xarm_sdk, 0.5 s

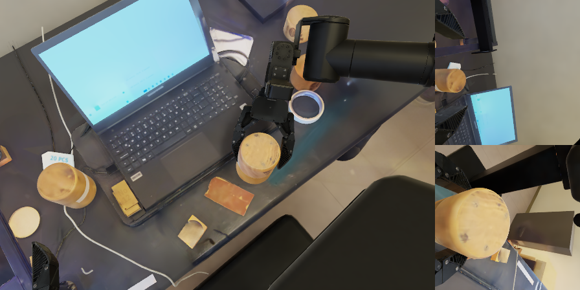R 274 -117 90, -57 60 -56, 73 69 0, 86. L 374 320 280, 92 -29 -25, -29 -96 2, 108. Camera 171 65 778, 26 -19 -94, -59 -81 0
right.set_servo_cartesian([274.2, -116.7, 89.5, -179.6, -56.0, 133.1])
right.set_gripper_position(677)
left.set_servo_cartesian([373.8, 319.9, 279.9, 175.1, -75.4, -12.3])
left.set_gripper_position(850)

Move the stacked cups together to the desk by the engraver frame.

right.set_servo_cartesian([277.1, -71.3, 102.7, -180.2, -55.8, 122.7])
right.set_gripper_position(356)
